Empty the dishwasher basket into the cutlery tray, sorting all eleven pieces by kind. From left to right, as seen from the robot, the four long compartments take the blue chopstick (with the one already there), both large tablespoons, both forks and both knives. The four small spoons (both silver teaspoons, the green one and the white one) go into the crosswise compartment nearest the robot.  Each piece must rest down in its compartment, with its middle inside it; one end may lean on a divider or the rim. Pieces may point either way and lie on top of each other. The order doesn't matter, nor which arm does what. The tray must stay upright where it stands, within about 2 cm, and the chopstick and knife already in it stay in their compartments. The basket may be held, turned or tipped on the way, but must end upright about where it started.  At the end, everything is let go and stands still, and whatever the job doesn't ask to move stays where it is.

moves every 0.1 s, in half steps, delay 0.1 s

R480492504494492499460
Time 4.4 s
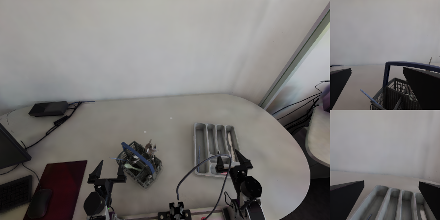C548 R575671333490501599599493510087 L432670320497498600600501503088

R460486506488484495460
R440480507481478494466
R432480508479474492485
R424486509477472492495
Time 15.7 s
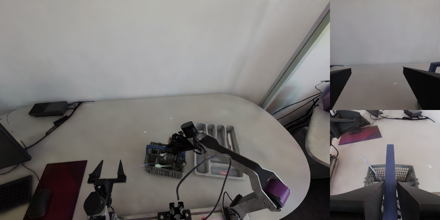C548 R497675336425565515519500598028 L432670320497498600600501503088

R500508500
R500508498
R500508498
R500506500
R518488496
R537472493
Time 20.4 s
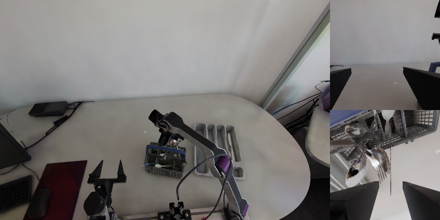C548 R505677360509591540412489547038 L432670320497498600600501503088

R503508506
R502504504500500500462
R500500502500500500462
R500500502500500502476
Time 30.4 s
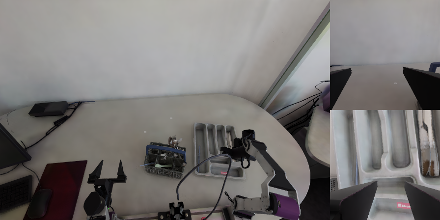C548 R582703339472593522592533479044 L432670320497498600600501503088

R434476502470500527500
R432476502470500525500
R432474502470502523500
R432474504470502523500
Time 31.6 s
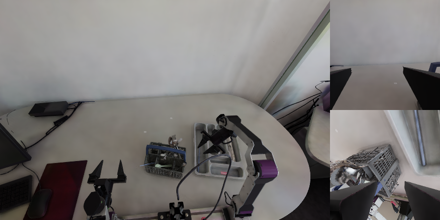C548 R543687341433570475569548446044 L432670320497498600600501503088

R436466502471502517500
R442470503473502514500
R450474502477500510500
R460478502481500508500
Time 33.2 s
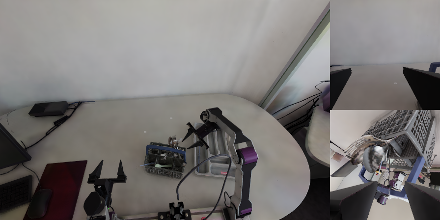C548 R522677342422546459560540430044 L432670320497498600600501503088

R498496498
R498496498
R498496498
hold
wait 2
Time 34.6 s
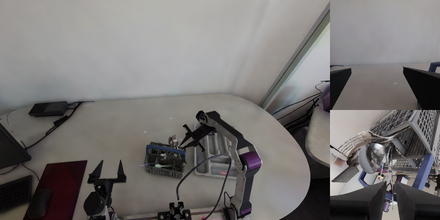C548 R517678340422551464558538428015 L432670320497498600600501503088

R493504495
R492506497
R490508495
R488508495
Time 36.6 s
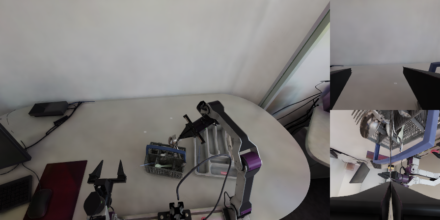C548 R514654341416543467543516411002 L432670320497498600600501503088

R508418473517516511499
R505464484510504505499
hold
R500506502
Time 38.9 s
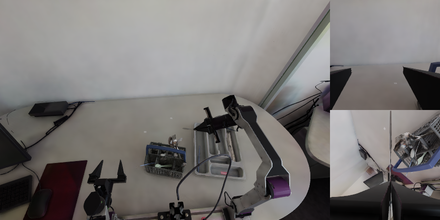C548 R532647347415553507533562429002 L432670320497498600600501503088

R532560519521498484499
R534560517521498482499
R537560515520498480499
R541558512522496478499
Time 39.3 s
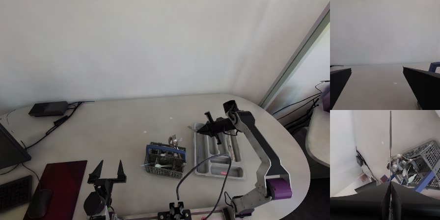C548 R538659352422561514541567439002 L432670320497498600600501503088

R545554510520496478499
R547552510520496478499
R549552508520496476499
R551550506520494474499
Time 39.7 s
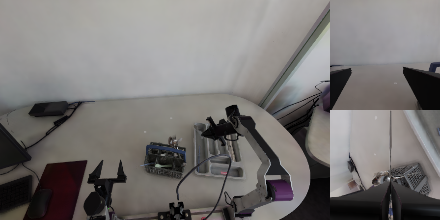C548 R547670354432570520554567450002 L432670320497498600600501503088

R554548501520494474499
R556546501518496476499
R558542497518496474499
R560538495518494474499
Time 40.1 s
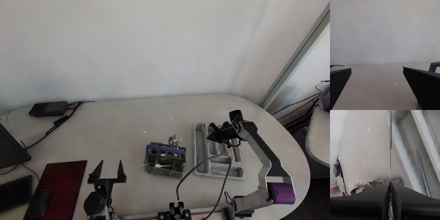C548 R557680355444578527567562460002 L432670320497498600600501503088

R561532491518494472499
R565532490518494472499
R565528488518494472499
R567528486515496471499
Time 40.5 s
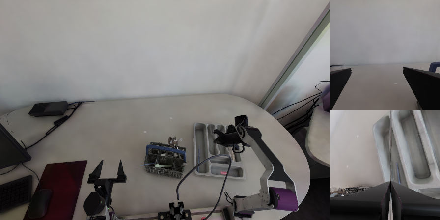C548 R569688353458584534580552471002 L432670320497498600600501503088

R567524484513496471499
R567522484515494471499
R569520486515496471499
R569520484515496471499
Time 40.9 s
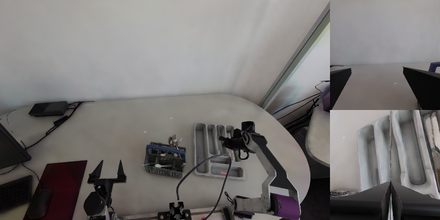C548 R582693350473588540590537479002 L432670320497498600600501503088

R569522486515496471499
R569526488515496471499
R562536493514496473499
R554546495514498473499
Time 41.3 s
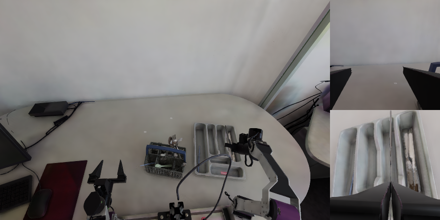C548 R595698349489587548597520485002 L432670320497498600600501503088

R540558498510498477499
R528562498506498481499
R516546499503498488499
R510542497501498492499
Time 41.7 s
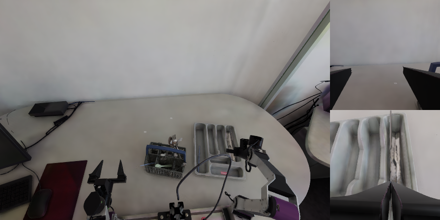C548 R602708349501584555599507488002 L432670320497498600600501503088

R508536499503498492499
R508536497501498494499
R506534495499498494499
R504520500
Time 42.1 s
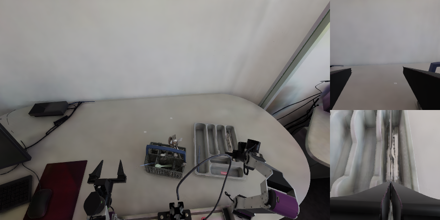C548 R604715349504582556599502489002 L432670320497498600600501503088

R502514500
R502512500
R502514500
R502516498
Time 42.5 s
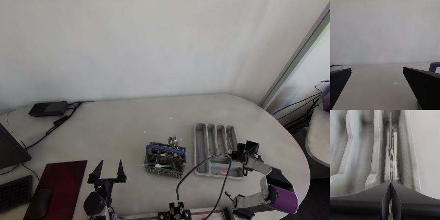C548 R604718349505582556599502488002 L432670320497498600600501503088

R502516500
R502514500
R502508500502498498514
R502502500502498498513
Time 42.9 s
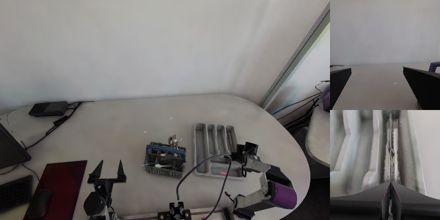C548 R604720349505582557599502489003 L432670320497498600600501503088

R502498500500500498510
hold
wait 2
R498472496498496498500
R493444493496492498500
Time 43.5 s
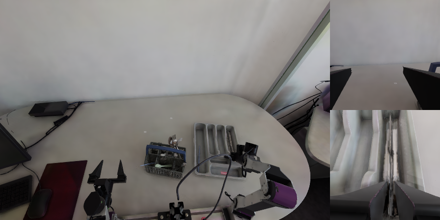C548 R604720348505583556599501489013 L432670320497498600600501503088

R481416508498486496532
R470406519497482494532
R454422524497478494519
R448436525497480492500
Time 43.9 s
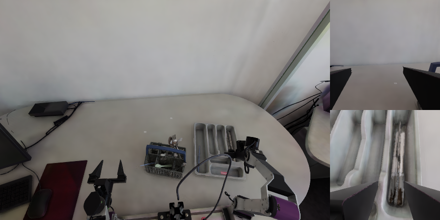C548 R599708348501586551600499498043 L432670320497498600600501503088

R438456524495480492500
R432466524495482494500
R430474522496484496500
R429478518496484496500
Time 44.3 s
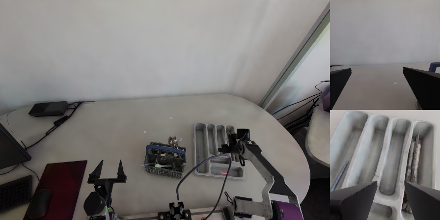C548 R586699352499588548599494512044 L432670320497498600600501503088

R429478516496484496500
R429476514496484496500
R431470512494484497500
R431468510494482497500
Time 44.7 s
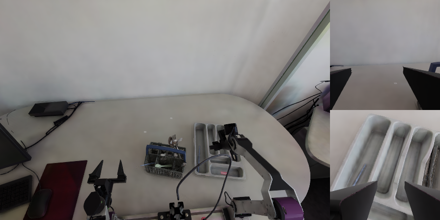C548 R575696354497589545597493521044 L432670320497498600600501503088

R433462510494482497500
R434460506492482499500
R436458502492480499500
R434458500494480499500
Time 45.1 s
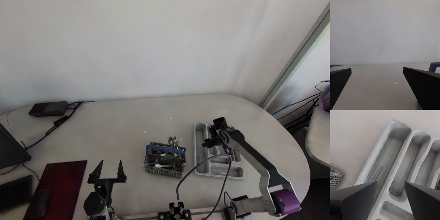C548 R561688355493592539593492535044 L432670320497498600600501503088

R431462496496478498500
R431464494496478498500
R431468492496478498500
R431468492496478498500
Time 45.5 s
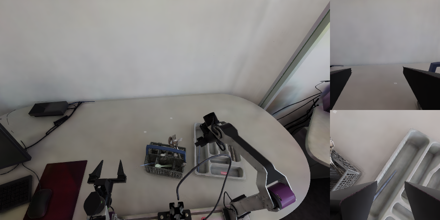C548 R548682353489593534587493548044 L432670320497498600600501503088

R431468490496478496500
R431466488497480494500
R432466486497480494500
R432464484497482492500
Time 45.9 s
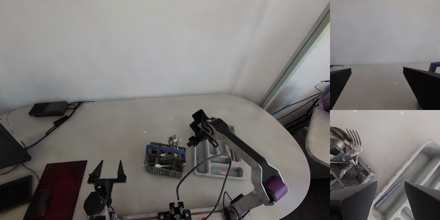C548 R536676350487594530579491560044 L432670320497498600600501503088

R436466482497482492500
R434466478499482492500
R437470471499482492500
R435472468501480492500
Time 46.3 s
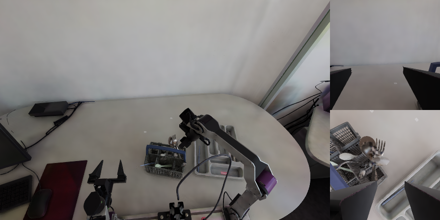C548 R524670346490596528571488569044 L432670320497498600600501503088

R437478463501480492500
R436482459501480494500
R440490455504478496500
R443496451504476496500
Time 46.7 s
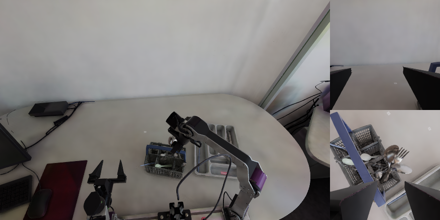C548 R514667339490596528561484577044 L432670320497498600600501503088

R447502446504474496500
R449508446502474496500
R469506467502482498500
R473512472502484498500
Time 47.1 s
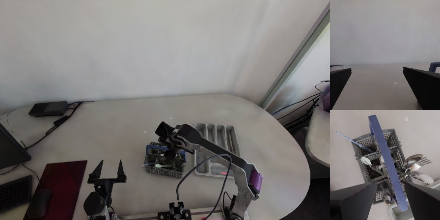C548 R504667329488595527547481586044 L432670320497498600600501503088

R474516474502482498500
R469518467500480498500
R480512480500488498500
R481514492500490498500
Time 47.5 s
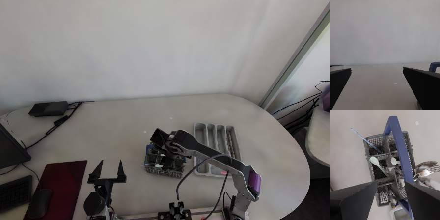C548 R500669324487595527538480590044 L432670320497498600600501503088

R480516498498490498500
R480518498498490498500
R482516500498492500500
R482512498498492502500
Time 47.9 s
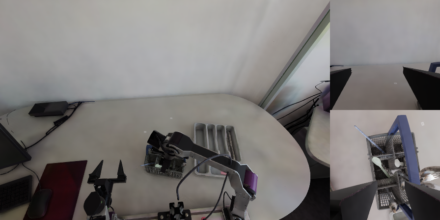C548 R498672325487596526533480592044 L432670320497498600600501503088

R484512497500492500500
R484514497500492498500
R486514497498492498500
R490508499
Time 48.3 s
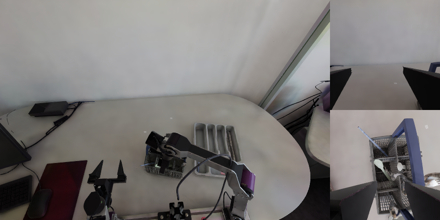C548 R496674324487596525529480594044 L432670320497498600600501503088

R492502499
R494498499
R494498499
R494498499
R496498498
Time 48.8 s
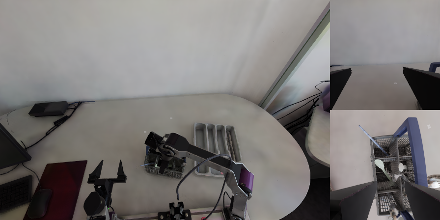C548 R495675324487596524527480594044 L432670320497498600600501503088

R496500498
hold
hold
hold
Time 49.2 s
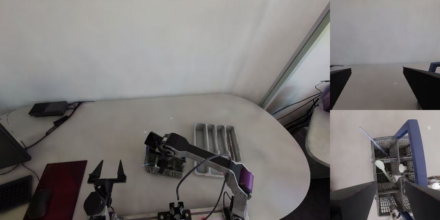C548 R495675324487596524527480594044 L432670320497498600600501503088

hold
R496518504500502502484
R495534507500504504484
R500536504500506502490
R502532504
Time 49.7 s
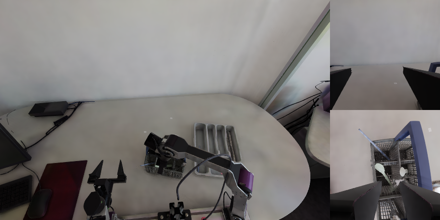C548 R493678325485596525528480594030 L432670320497498600600501503088

R501524506
R501520506
R503518506
R503518508
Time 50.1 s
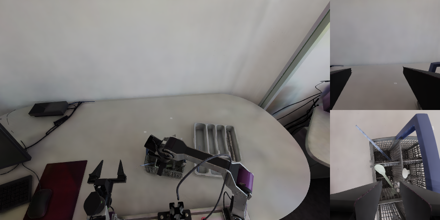C548 R492682325484596525528480594029 L432670320497498600600501503088

R505520508
R503518508
R505516506
R505510506500502498471
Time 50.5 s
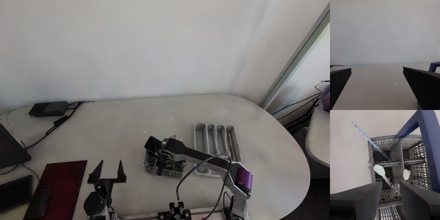C548 R492685326484596525529480594029 L432670320497498600600501503088

R504504504500502498471
R504502504500502500484
R504502502
R504502502
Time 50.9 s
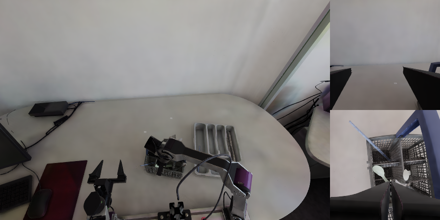C548 R492686326484595525529480594002 L432670320497498600600501503088

R504502502
R504502502
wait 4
R504484496500498502499
R507466493501498506499
R508446479507496509499
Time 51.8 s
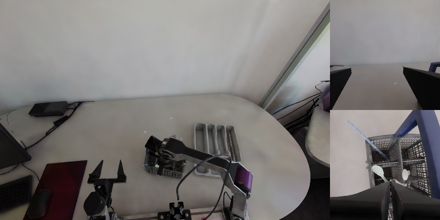C548 R493685327484595525529480594002 L432670320497498600600501503088

R509430469513494513499
R510426459518490517499
R516430454520488518499
R526438458518482521499
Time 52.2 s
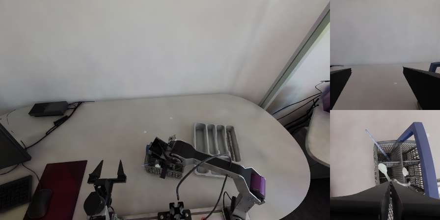C548 R495674320474592531526476593002 L432670320497498600600501503088

R533442461516478521499
R541448466514474519499
R543454466512468519499
R543456464512470523499
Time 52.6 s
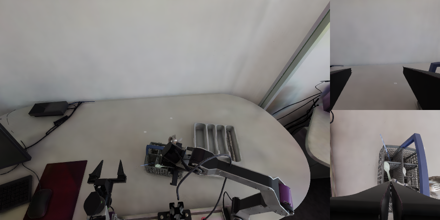C548 R502666312459586531511470595002 L432670320497498600600501503088

R543456464512476525499
R536454457508484525499
R530452451506488528499
R521448448504492528499
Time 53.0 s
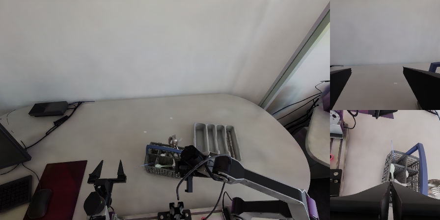C548 R509661306446579529504467594002 L432670320497498600600501503088

R519444448502494526499
R509458469502496518499
R505476488503498510499
R502490498
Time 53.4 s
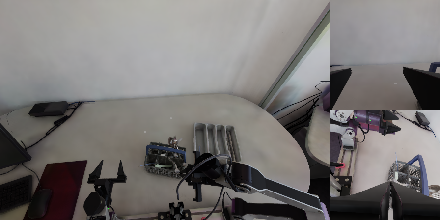C548 R512654298435571527504467594002 L432670320497498600600501503088

R500494498
R498490498
R498490498
R500492500
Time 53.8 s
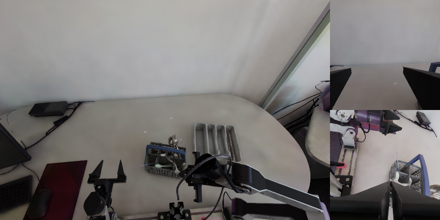C548 R512654298435571527504468595002 L432670320497498600600501503088

R500492502
R498494502
R498496502
hold
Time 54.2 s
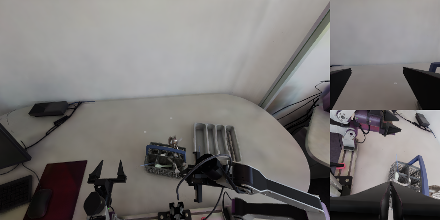C548 R512653298434570527504467594002 L432670320497498600600501503088

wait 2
R498486498495504508499
R494470497491510517499
R496452498488512527499
R496444498487512531499
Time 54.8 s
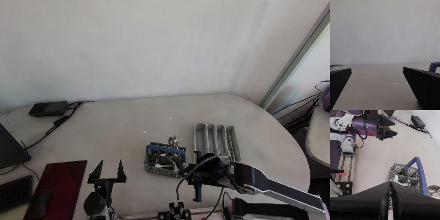C548 R511650298431566528511471595002 L432670320497498600600501503088

R502432504487520529499
R505420510486524527499
R511428529487524517499
R514446543489524507499
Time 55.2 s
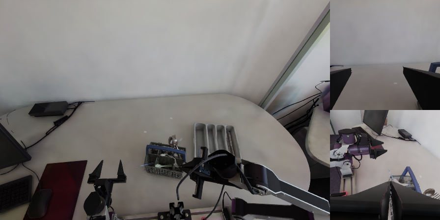C548 R511634300423553534531485594002 L432670320497498600600501503088

R518474563490524501499
R518496569490518499499
R526510572492516497499
R528516572493516495499
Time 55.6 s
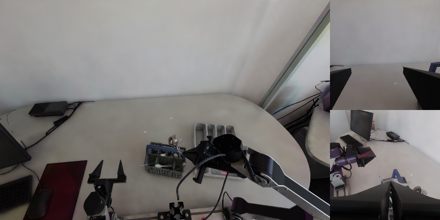C548 R515630313427554541544492589002 L432670320497498600600501503088

R530522570494514497499
R530526570494514499499
R532528569494514499499
R530532568494514499499
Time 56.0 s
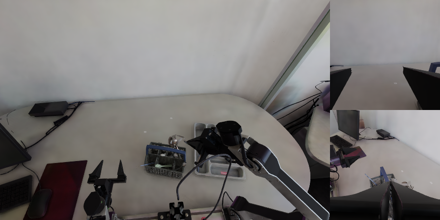C548 R521633324431556546552494585002 L432670320497498600600501503088

R532532567496514498499
R536532565496514498499
R538530563494516497499
R540528563492516497499
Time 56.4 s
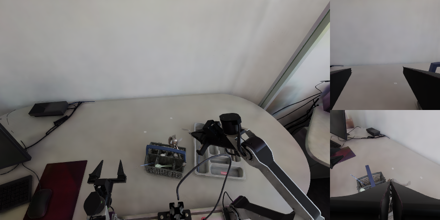C548 R527637337436557552560495580002 L432670320497498600600501503088

R540526563492516497499
R542522565492518497499
R544522560492520497499
R545524558492522497499
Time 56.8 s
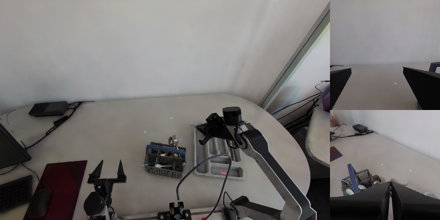C548 R536642350445561557571498571002 L432670320497498600600501503088

R547530554492524501499
R549534554494526503499
R554540547494526505499
R556546541495526507499
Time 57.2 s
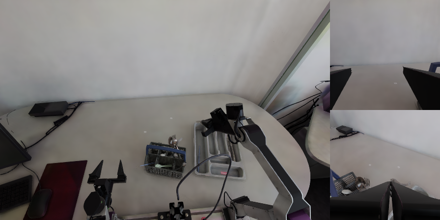C548 R545646360453561564581501559002 L432670320497498600600501503088

R559546537495524507499
R561544533495520507499
R563542531493518509499
R565538528493518511499
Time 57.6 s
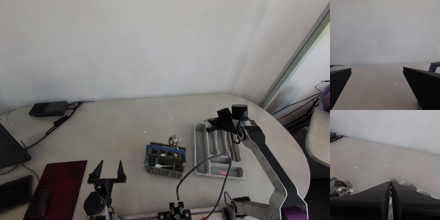C548 R557652366461561569589505546002 L432670320497498600600501503088

R568534524491518511499
R568532522491516511499
R570530520489518511499
R572530520487518511499
